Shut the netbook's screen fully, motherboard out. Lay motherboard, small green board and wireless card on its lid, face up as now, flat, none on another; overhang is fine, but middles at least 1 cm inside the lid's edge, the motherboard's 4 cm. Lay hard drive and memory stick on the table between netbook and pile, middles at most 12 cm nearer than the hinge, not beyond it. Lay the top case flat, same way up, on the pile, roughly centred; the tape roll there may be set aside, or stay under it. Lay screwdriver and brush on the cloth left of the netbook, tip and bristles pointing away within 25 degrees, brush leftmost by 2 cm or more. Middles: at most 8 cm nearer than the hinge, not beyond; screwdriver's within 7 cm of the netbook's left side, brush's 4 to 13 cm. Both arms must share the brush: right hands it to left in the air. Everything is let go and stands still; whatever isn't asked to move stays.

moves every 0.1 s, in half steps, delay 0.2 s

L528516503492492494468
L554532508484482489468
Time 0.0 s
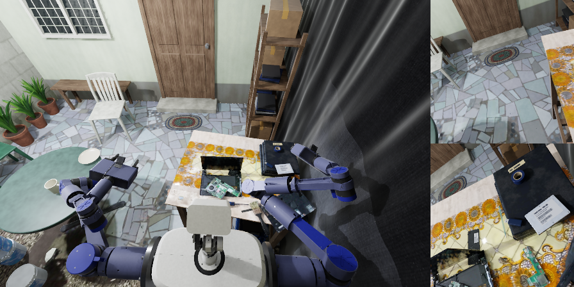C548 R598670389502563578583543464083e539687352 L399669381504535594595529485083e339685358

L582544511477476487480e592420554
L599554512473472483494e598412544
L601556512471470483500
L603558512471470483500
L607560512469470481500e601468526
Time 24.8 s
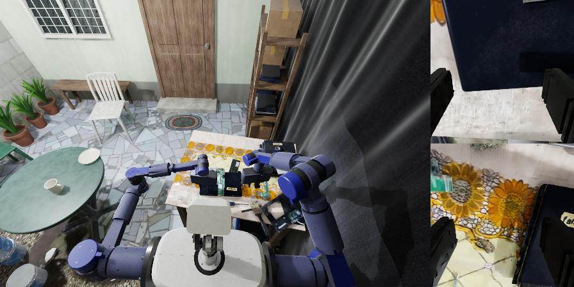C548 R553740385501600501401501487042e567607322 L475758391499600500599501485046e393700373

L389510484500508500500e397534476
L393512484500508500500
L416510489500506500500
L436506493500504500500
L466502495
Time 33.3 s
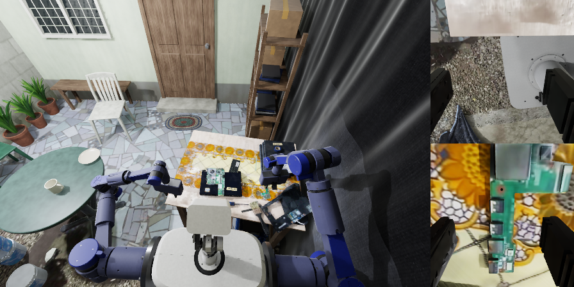C548 R582763395501600500400501490042e583619342 L437741370500600501598500479047e359704366

R498546508
R500530502
R500514500
R500504498
hold
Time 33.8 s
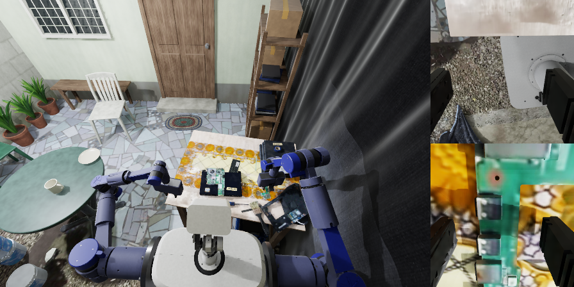C548 R581772397501600500400500490042e582627348 L437741370500600501598500479047e359704366

hold
R500502500
R500504500
R500504500
R500506500
R500506500
R500504500
R500504500
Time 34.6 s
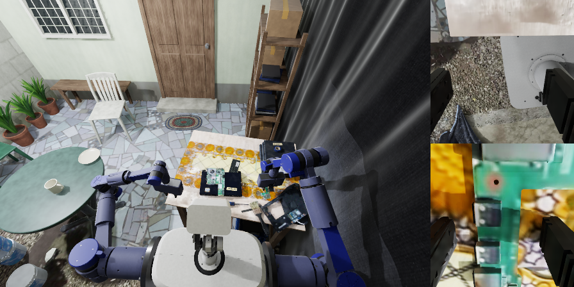C548 R581773397501600500400501490042e582627348 L437741370500600501598500479047e359704366

R500500500
R500500500
R500500500
R500498498
R500498498
R500496498
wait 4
R500500500500500500460
R500500500500500500460
R500500500500500500471
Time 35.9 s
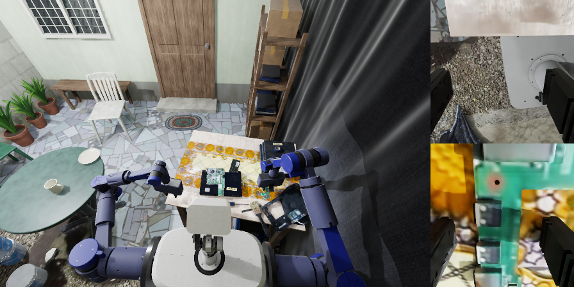C548 R581773397501600500400501490029e582627348 L437741370500600501598500479047e359704366

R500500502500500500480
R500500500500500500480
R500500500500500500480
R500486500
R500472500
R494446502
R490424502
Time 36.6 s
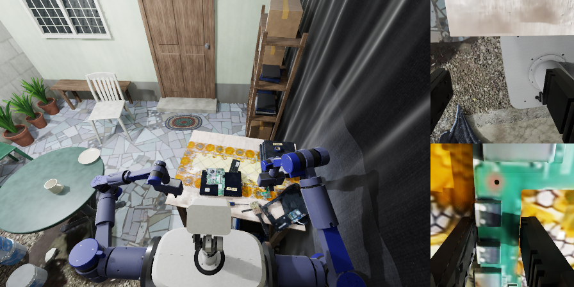C548 R581770398501600500400501490021e581625346 L437741370500600501598500479047e359704366

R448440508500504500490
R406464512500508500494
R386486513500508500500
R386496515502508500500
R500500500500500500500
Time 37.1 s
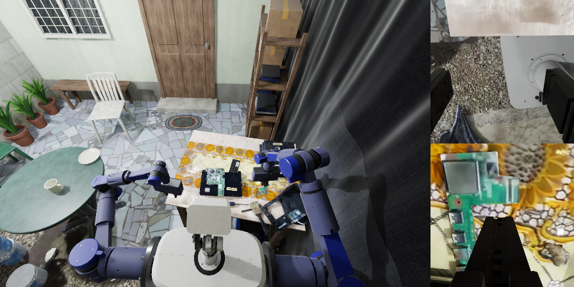C548 R565758399501600500400501496000e575620341 L437741370500600501598500479047e359704366

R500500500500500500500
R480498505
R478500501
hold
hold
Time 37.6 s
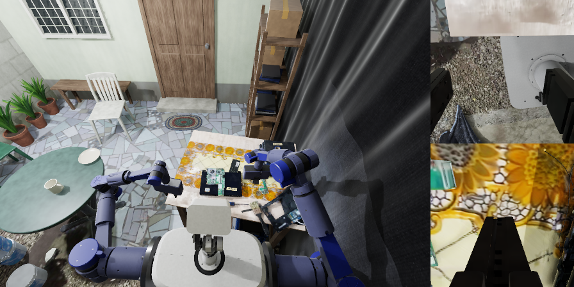C548 R558757400500600501400500498000e569621340 L437741370500600501598500479047e359704366

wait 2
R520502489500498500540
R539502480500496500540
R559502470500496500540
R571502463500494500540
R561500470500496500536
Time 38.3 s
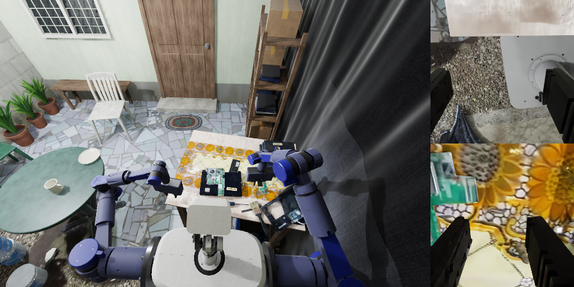C548 R566758396501600500400501495044e573619339 L437741370500600501598500479047e359704366

R547500478500498500520
R524500489500498500506
R508500498
hold
hold
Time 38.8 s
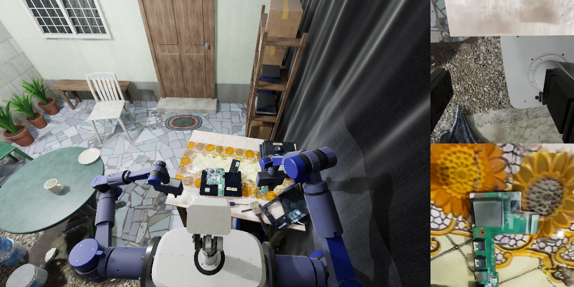C548 R576759391501600500400501493080e579617339 L437741370500600501598500479047e359704366

hold
R495518514500498500500
R489536528502496500500
R491554524500496502500
R495560516500496502500
R496546506
R498528500
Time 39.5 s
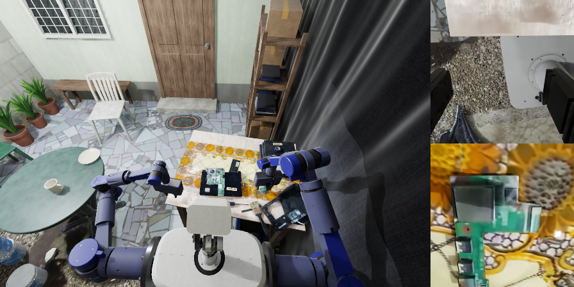C548 R575768396500600500401500490080e578622344 L437741370500600501598500479047e359704366

R500514500
hold
hold
hold
R500502500
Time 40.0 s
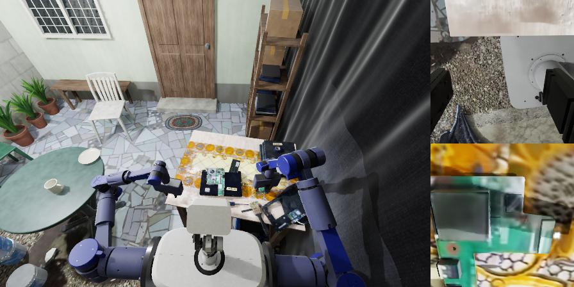C548 R574772396500600501401500489080e578626347 L437741370500600501598500479047e359704366

R500502502
R500504500
R500504500
R500506500
R500506500
R500504500
R500504500
R500506500
R500506500
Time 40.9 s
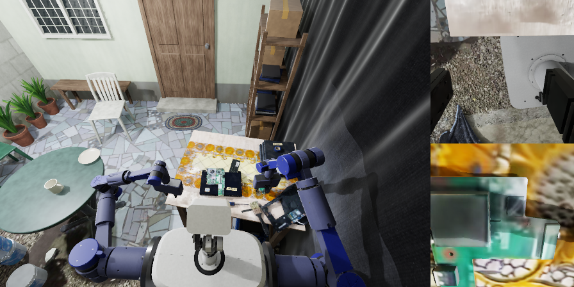C548 R574773396500600500401500489080e578627347 L437741370500600501598500479047e359704366

R500500500
R500500500
R500500500
R500498498
R500498498
R498496500
hold
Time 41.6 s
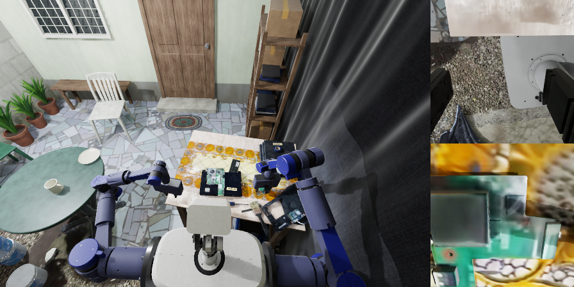C548 R574773396500600501401500490080e578627347 L437741370500600501598500479047e359704366

hold
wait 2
R500500500500502500460
R500500500500502500460
R500500498500500500460
R500500500500500500460
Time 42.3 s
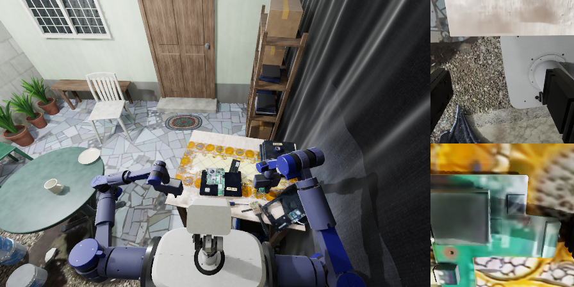C548 R574773396500600501401500490061e578627347 L437741370500600501598500479047e359704366

R500500500500500500460
R500500500500500500460
R500486500
R500474500
R496446500
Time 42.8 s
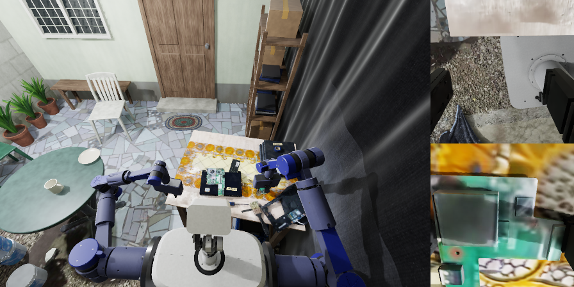C548 R574772396500600501401500490061e578625346 L437741370500600501598500479047e359704366

R492424500
R450440502500504500490
R408462502500508500490
R388484499500508500490
R388496499500510500490
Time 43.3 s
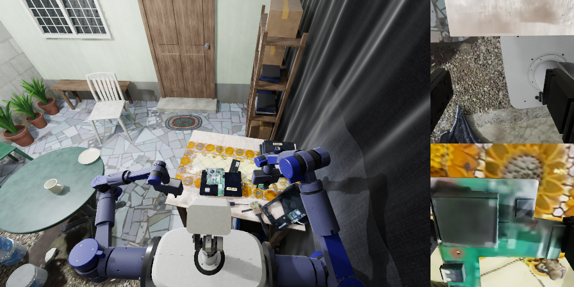C548 R565759395500600500400500493061e573620339 L437741370500600501598500479047e359704366

R386500497500510500490
R388500497500508498490
R394506496500508498490
R404512496500508500490e464528501
R442524496e491524516
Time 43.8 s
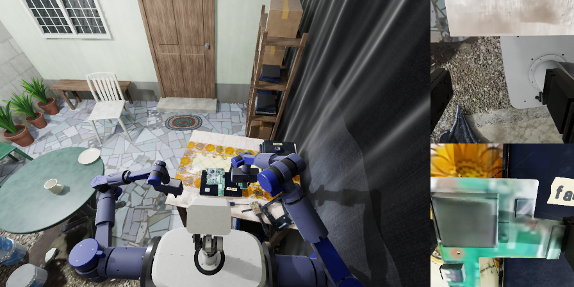C548 R532758395501600501400501504061e556624336 L437741370500600501598500479047e359704366

R482534499
R498530500
R500522500
R500510500e515506513
Re516502509
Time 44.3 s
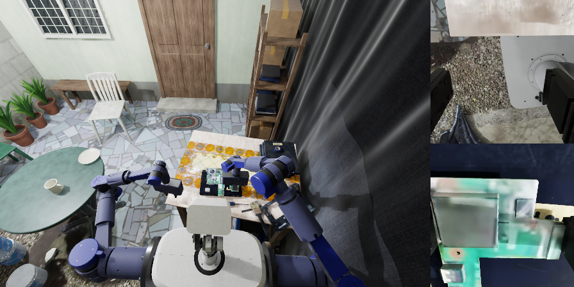C548 R527764395501600500400501505061e552629338 L437741370500600501598500479047e359704366

hold
hold
hold
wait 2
R500500500500500500517
R500500500500500500517
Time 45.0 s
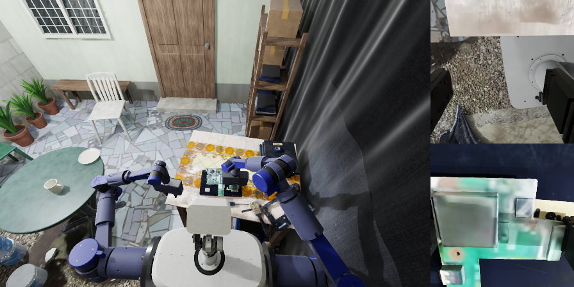C548 R527764395500600501400500505061e554629339 L437741370500600501598500479047e359704366

R500500500500500500513
hold
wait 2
R502472500
R504442502
R539430520500484500500
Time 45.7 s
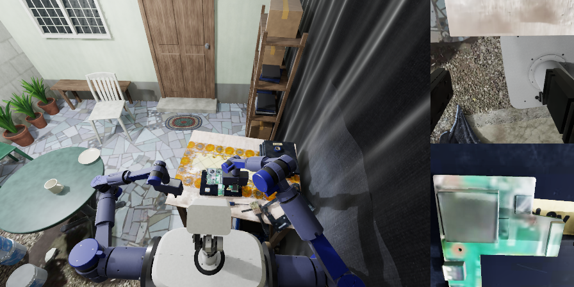C548 R527763395501600500400501505076e557628339 L437741370500600501598500479047e359704366

R571432535500468500500e584464509
R590436542500464500500e599470514
R592442544500462502500
R594444544500462502500
R594446542500464500500
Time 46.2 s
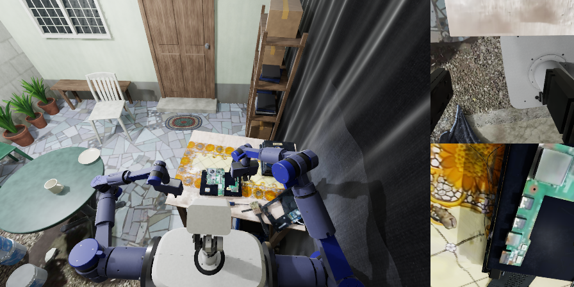C548 R545746403501600500403501477076e572620339 L437741370500600501598500479047e359704366

R573456535502472500500
R555468526500478500500
R529484513500488500500
R508494506
hold
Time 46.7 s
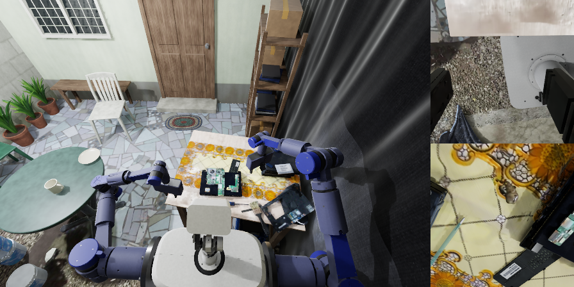C548 R562736411501600501411501454076e587618340 L437741370500600501598500479047e359704366

hold
hold
R504502500e500500500
R518506503498498500500e496502504
R536510507496492500500e492506506
R551510512494488498500e488508508
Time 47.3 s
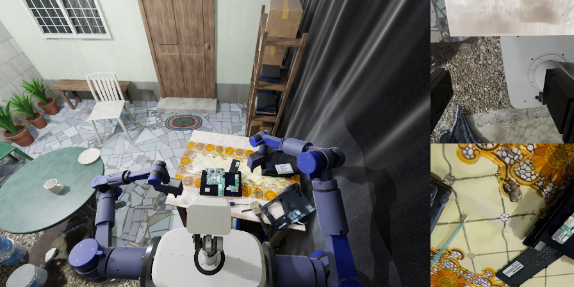C548 R563736411501600500411500453076e587618341 L437741370500600500598500479047e359704366

R559510518496488500500e484510511
R563508519498486500500e484510511
R563500523498482500500e482512511
R559494530500480500500e481514513
R551492530502480502500e480512511
